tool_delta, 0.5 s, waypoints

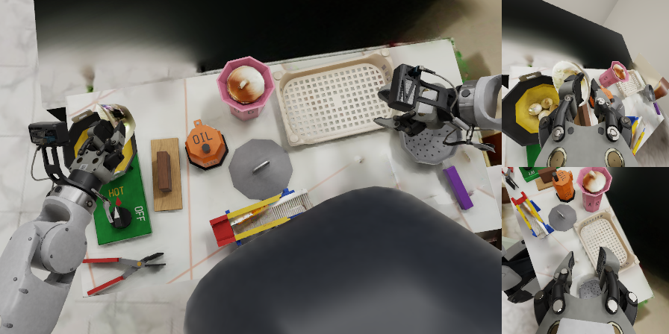R 240 801 282, -72 67 18, 24 0 97, 43. L -252 823 252, 29 31 90, 87 -47 -12, 11. Camera 1011, 0 98 21, 100 0 0

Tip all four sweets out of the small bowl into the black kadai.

R500500500500500500501 L504528526521471523489
